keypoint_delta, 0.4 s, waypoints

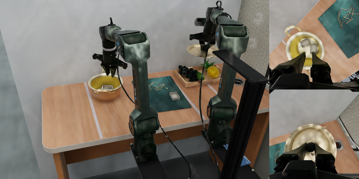R 344 540 1225, 1 88 47, 100 0 -4, 22. L -109 613 1090, -1 98 18, 90 9 -44, 19. Camera 734, 0 54 84, 100 0 0

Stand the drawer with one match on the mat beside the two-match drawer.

R500500500511500500488500500 L473564521527497460523509472
